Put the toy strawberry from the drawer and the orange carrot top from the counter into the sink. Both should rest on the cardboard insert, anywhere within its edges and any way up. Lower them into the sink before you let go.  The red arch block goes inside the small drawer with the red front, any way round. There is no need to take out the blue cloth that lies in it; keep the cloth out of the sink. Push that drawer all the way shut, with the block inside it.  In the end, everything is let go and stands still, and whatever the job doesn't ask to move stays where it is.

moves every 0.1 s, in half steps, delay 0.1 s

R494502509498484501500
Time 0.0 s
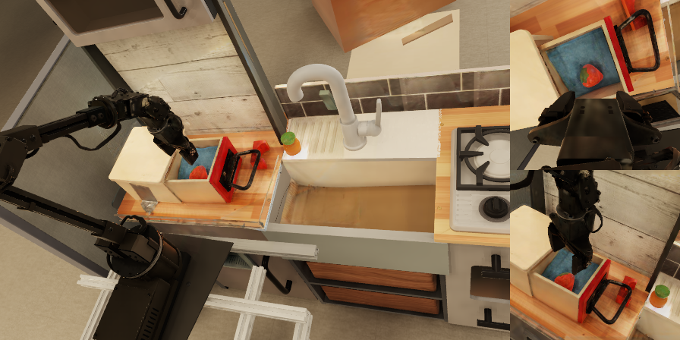C548 R408640383495599510418490557051

R486504513495464503500
R488508515495458503500
R486512513495460505500
R491514512497460503500
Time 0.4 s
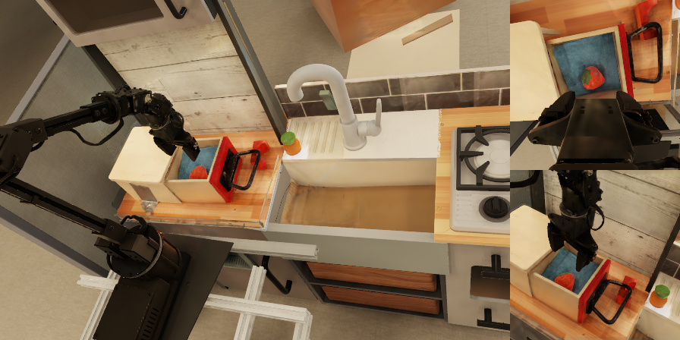C548 R408641385493599507408491539051

R492518512498460501500
R493520511498460501500
R492520506495460503500
R495520503495460503500
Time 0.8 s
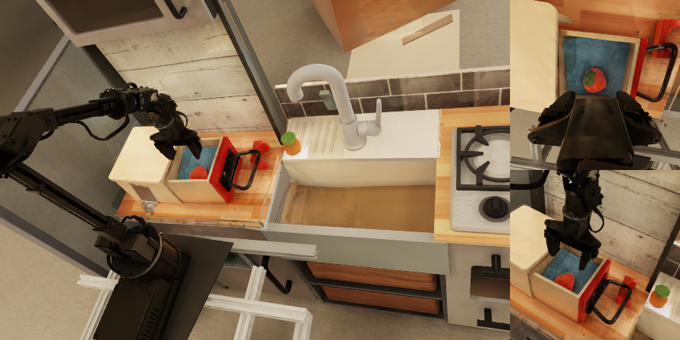C548 R407644387490600502401490512051

R497520503496458501500
R495520503496460501500
R495520505496460501500
R495520505498462501500
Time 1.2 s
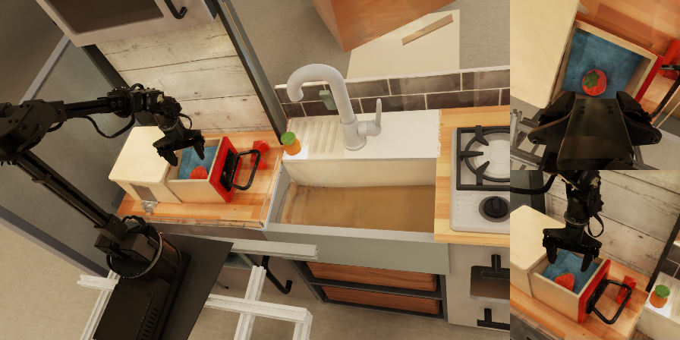C548 R406648387489599497402488485051

R495518503498464501500
R498512501498472499500
R496512501498478499500
R498514501498478499500
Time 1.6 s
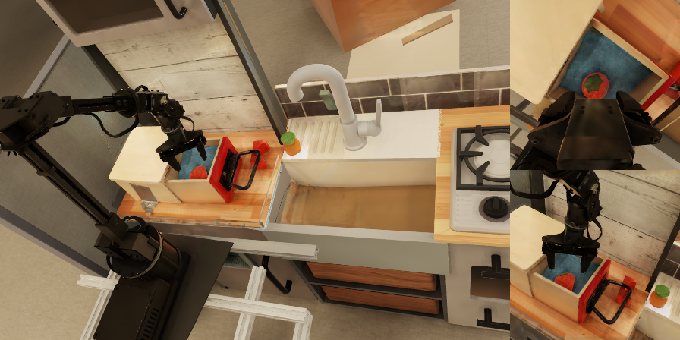C548 R406651388488599493407487466051

R498516501498476499500
R499510502498484499500
R500504500498492499500
hold
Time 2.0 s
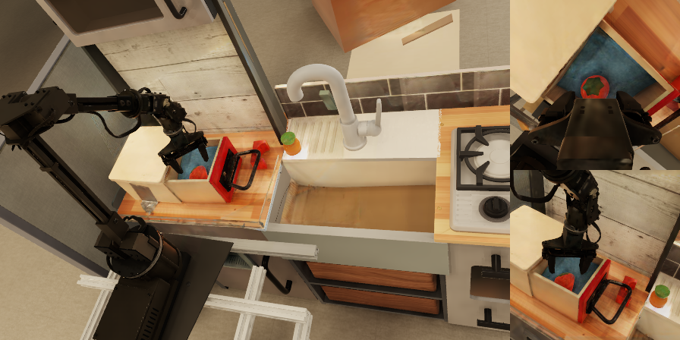C548 R405653388489599491411486457051

hold
hold
R493516494498496499500
R491532489496498501500
R490540491
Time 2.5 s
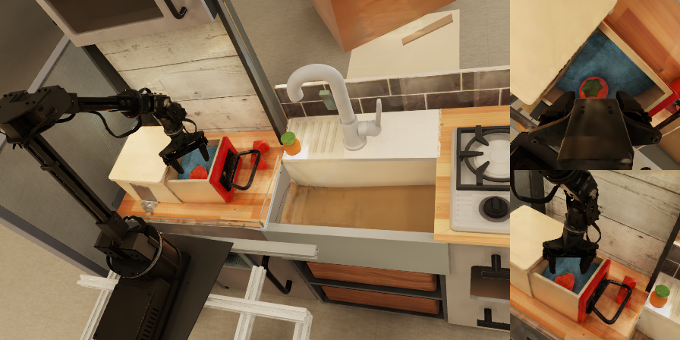C548 R405655389489599492411487456051

R492540492
R493534494
R493530494
R493518494499502504475
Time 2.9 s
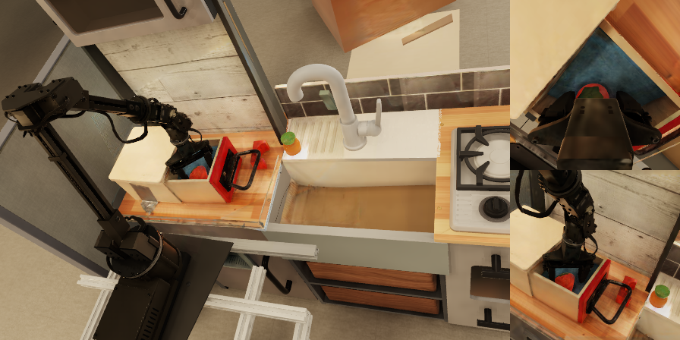C548 R405661388490599491412487454051

R495508495499502502475
R497504495499500502486
R497502497498500501488
R497502497498502501489
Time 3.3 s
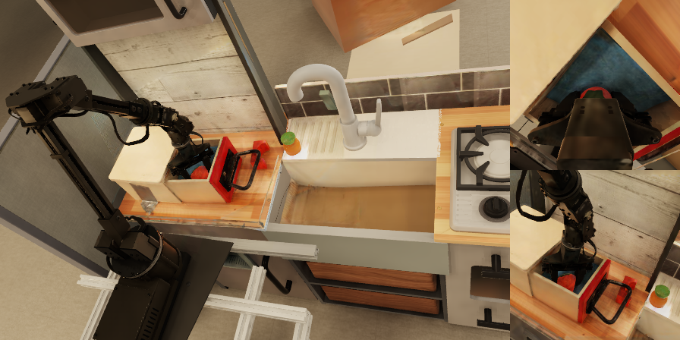C548 R405663388490599491412487454038

R497502495498502501489
R505482504500504500490
R512462508502506499490
R512442508
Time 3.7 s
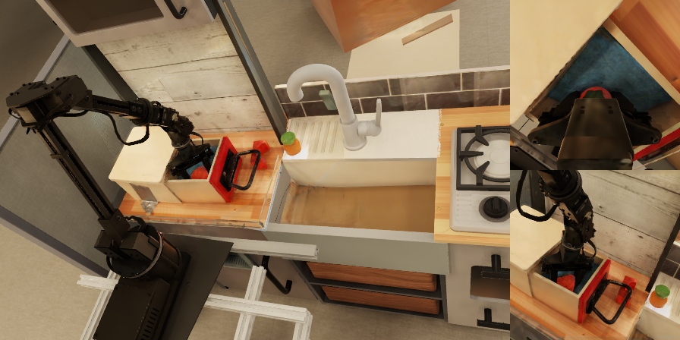C548 R404662387489599490412485454038

R508428508
R510432509
R509440506
R507464504
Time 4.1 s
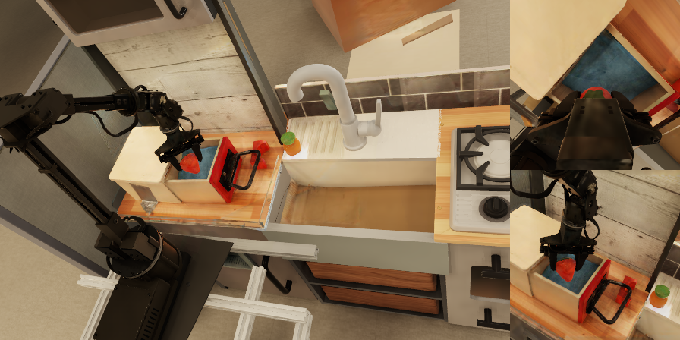C548 R404650388488599490412485454038

R507484504
R506496500
R506496500
R506496500
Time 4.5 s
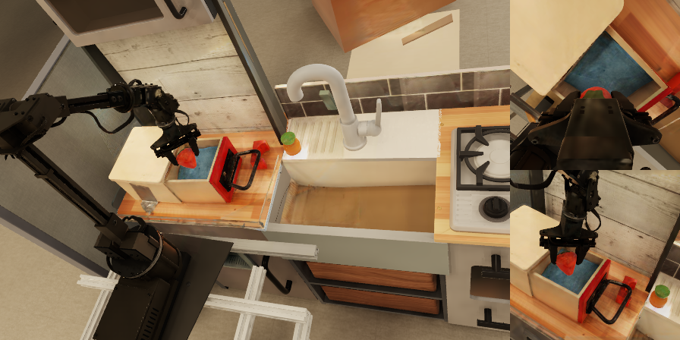C548 R405647389488599491412485454038

R504496501
hold
hold
hold
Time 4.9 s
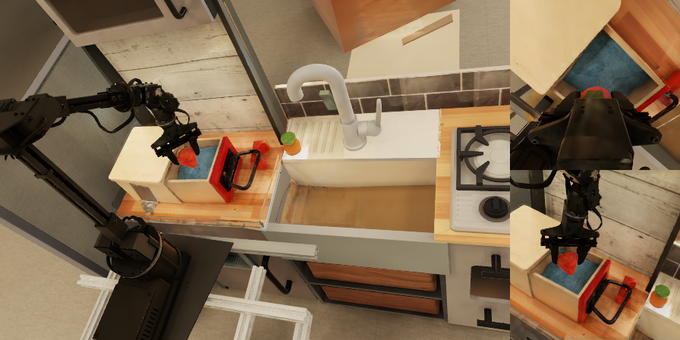C548 R405647389489599491412486455038

hold
R517490492500498500490
R533480486
R553480481502496499490
R565486476
R563490476
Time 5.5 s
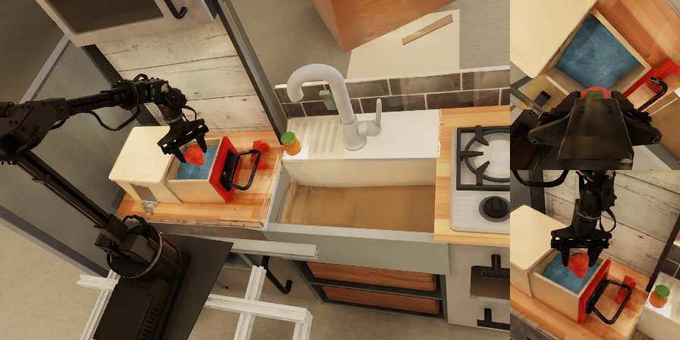C548 R413644386489599491412487454038

R562502477502500499490
R566516479504496499490
R568522477
R543518487
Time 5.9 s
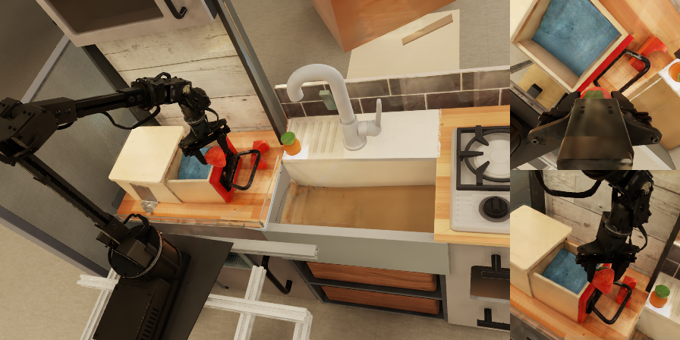C548 R425644381490599492413487452038

R541522486502498499490
R552532483505496497490
R563538476
R560544479502498499490
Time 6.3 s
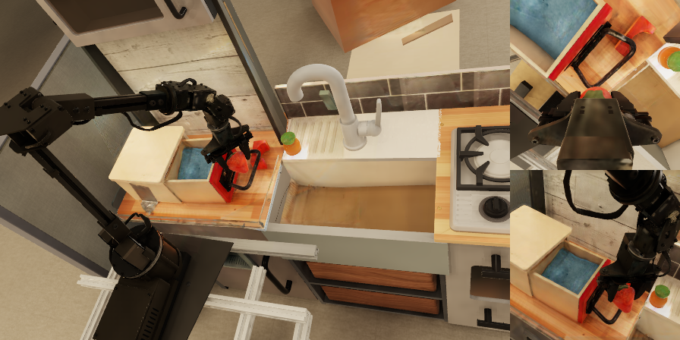C548 R435649377491599494413489452038

R555550480
R553552479502496499490
R548558482
R543562485504498501490
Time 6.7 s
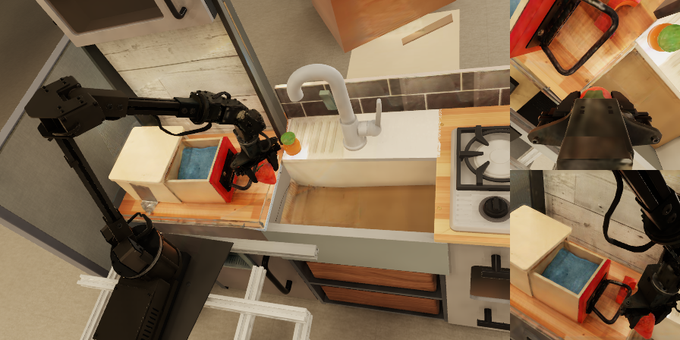C548 R446658373492600496414491450038

R539564486
R532566488504500501490
R528570489504498499490
R523572490
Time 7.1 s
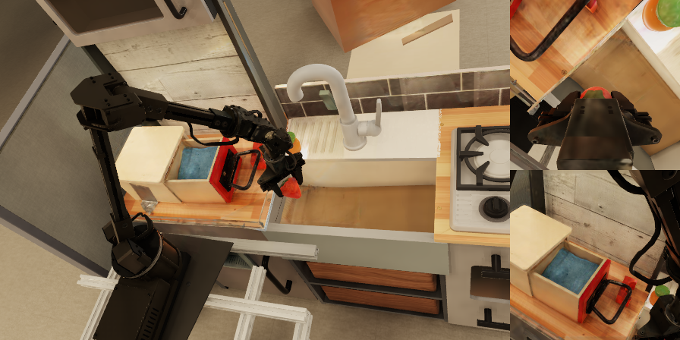C548 R454670370493600497415492448038

R517576492502500501490
R509574496502498499490
R503566497
R501544498
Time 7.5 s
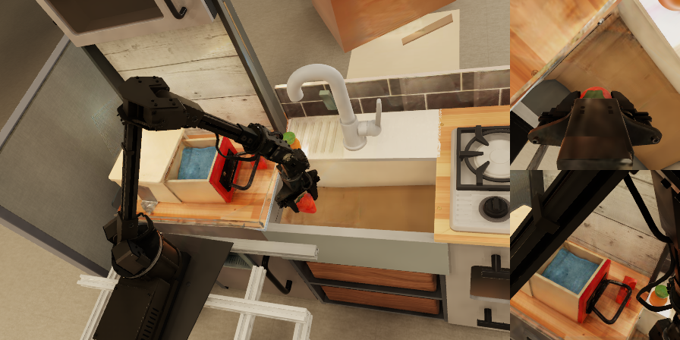C548 R457683369494600498416493447038

R499536504502500501490
R498532508
R492532506502498501490
R492528506
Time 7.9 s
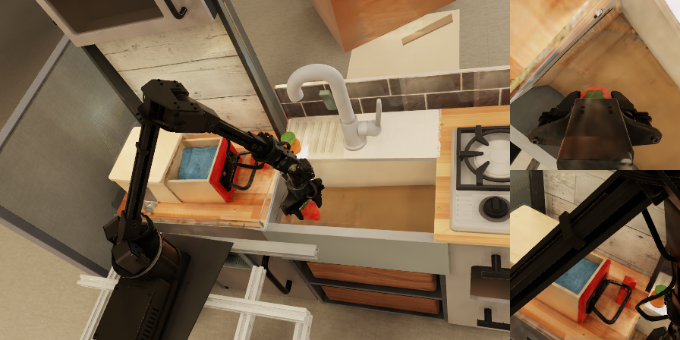C548 R457690369493600498415493447038

R496520505
R498516506
R498516506
R497518503
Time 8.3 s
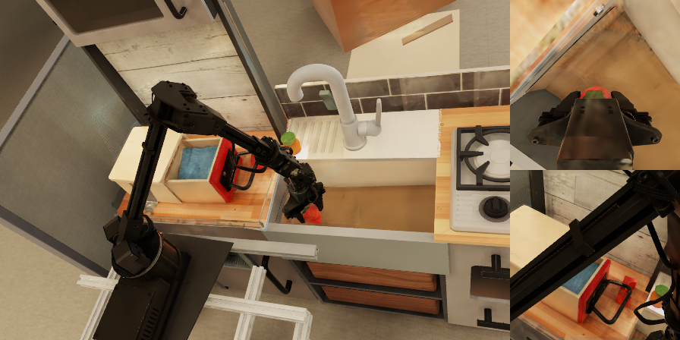C548 R457693369493600499415493447038

R497520503
R497518503
R499512504502498499514
R499506504502498499514
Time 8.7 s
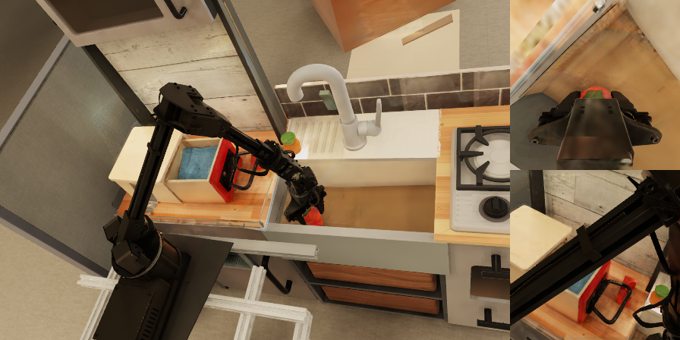C548 R457696369493600499416493447039

R499504504500498500510
R499504504
R497504503
R496504501
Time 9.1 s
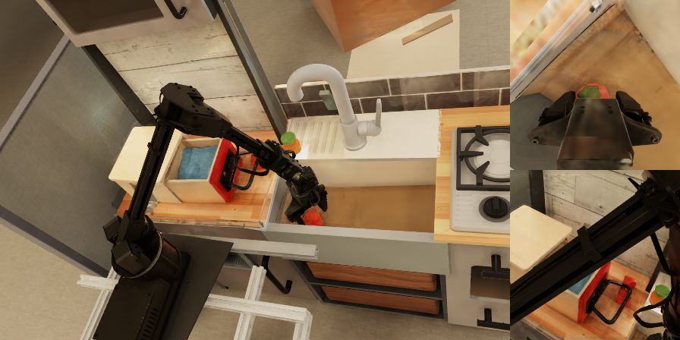C548 R457696369494600499416494446050

R498502501
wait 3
R494478498
R491454495499502502500
R499446498
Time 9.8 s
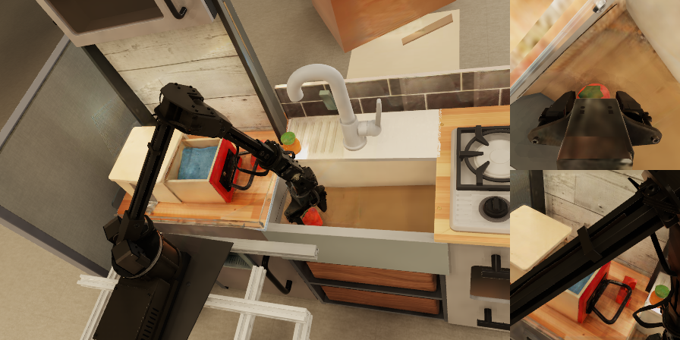C548 R457695369494600499416494446050

R503450503
R505444505504510501500
R509430511512518503500
R507424527518526503500
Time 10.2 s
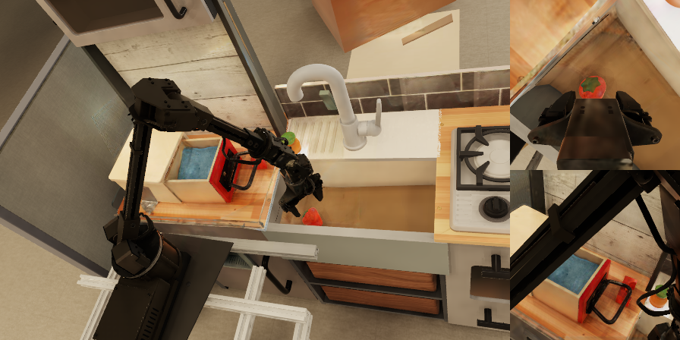C548 R458684370493600502414495449050

R499424541520530501500
R492428544522530502500
R491430547522530502500
R486438552522530502500
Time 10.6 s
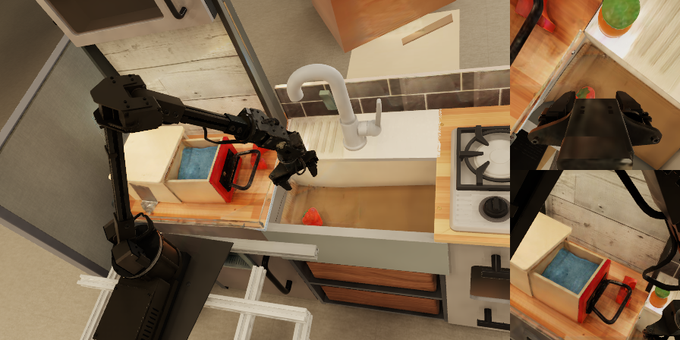C548 R459670378495598518406501467050

R482440559522528502500
R487456555518524501500
R494470546515518498500
R498480537511514499500
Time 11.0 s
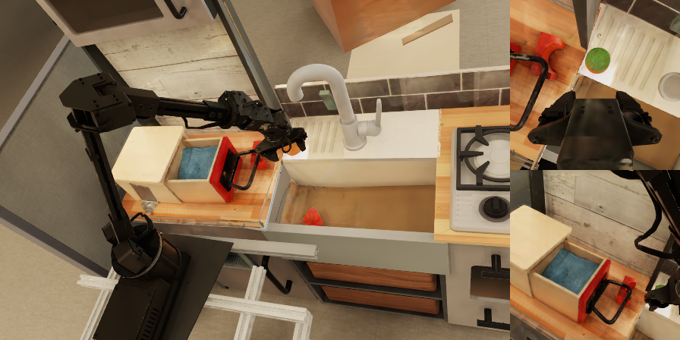C548 R456660388498595532401503485050

R500482531511512499500
R500486525509510498500
R501494521505506497500
R501500519502504499500
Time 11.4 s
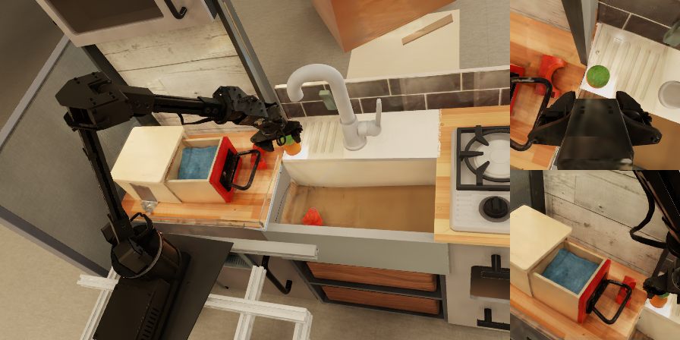C548 R455659393500593537400503492050

R500504516
R500506515504504501500
R498508514503506503500
R498506514
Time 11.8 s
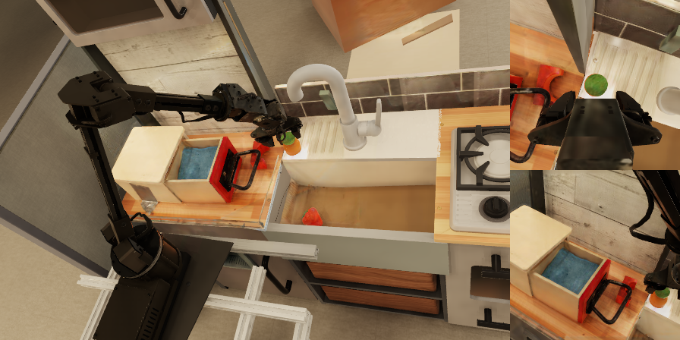C548 R455659396501592539400503495050

R500502508
R501500504
hold
hold
